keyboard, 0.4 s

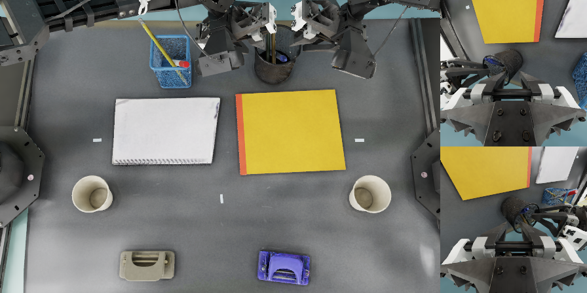R 143 688 411, -51 86 3, -86 -51 3, 31. L 51 697 413, 49 87 -1, -87 49 4, 31. Camera 785, -2 96 28, 100 2 0

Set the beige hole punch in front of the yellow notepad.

R> z3 L> d1 s1 z3
